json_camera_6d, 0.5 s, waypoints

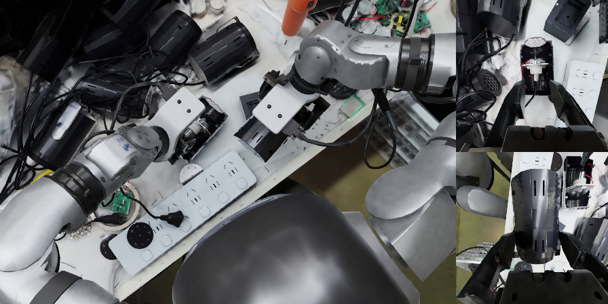R 87 -63 673, -23 40 89, -74 -66 11, 68. L -79 -35 702, 30 -20 93, 72 68 -9, 38. Camera 761, 0 -16 -99
{"right": {"position": [0.087, -0.063, 0.673], "rotation": [-0.632, 0.635, -0.444, -0.741, -0.663, 0.105], "gripper": 0.068}, "left": {"position": [-0.079, -0.035, 0.702], "rotation": [0.620, -0.701, -0.353, 0.724, 0.684, -0.087], "gripper": 0.038}}

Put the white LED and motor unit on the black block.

{"right": {"position": [0.087, -0.063, 0.673], "rotation": [-0.632, 0.635, -0.444, -0.741, -0.663, 0.106], "gripper": 0.027}, "left": {"position": [-0.071, -0.043, 0.700], "rotation": [0.578, -0.739, -0.347, 0.755, 0.645, -0.116], "gripper": 0.039}}
